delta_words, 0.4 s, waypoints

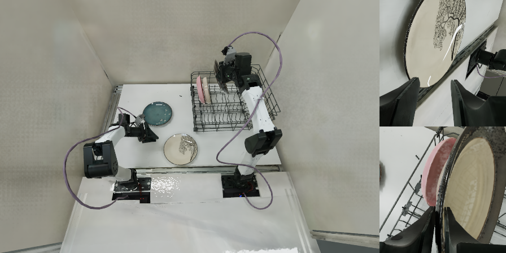R 164 580 668, -42 40 81, 89 1 46, 9. L -193 842 418, 80 53 26, 54 -84 7, 34. Camera 952, 1 86 51, 100 -2 0

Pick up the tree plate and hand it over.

R right 29 up 2 away 35 tipnear 4 cw 4 tipleft 16 close 9 L right 8 down 40 near 26 tipnear 4 cw 4 tipright 4
